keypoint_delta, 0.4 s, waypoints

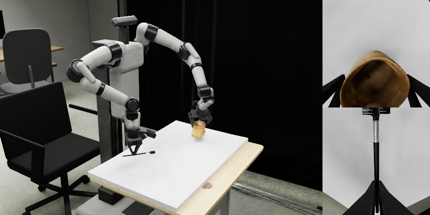R -133 785 1506, 0 100 0, 28 0 -96, 5. L 215 775 1833, -5 94 33, 98 -1 19, 76. Camera 864, 0 34 94, 100 0 0

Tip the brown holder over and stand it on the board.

R500500500502500495499500504 L499524501458500494538498510
